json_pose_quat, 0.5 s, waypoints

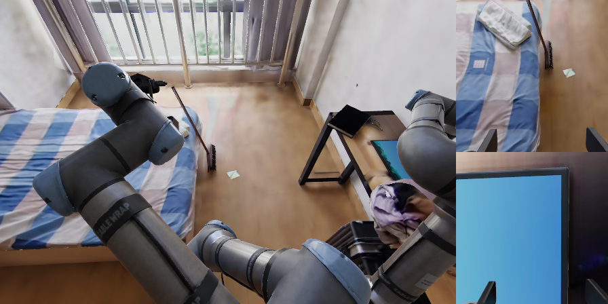R 436 -768 26, 0 12 -99, -4 -99 -12, 88. L 368 268 284, 49 1 -87, 1 -100 0, 88. Camera -117 76 769, 63 -4 -77, -5 -100 1
{"right": {"position": [0.436, -0.768, 0.026], "rotation": [0.059, -0.998, 0.019, 0.000], "gripper": 0.088}, "left": {"position": [0.368, 0.268, 0.284], "rotation": [0.002, -0.968, -0.004, -0.252], "gripper": 0.088}}

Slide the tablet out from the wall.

{"right": {"position": [0.439, -0.764, 0.009]}}
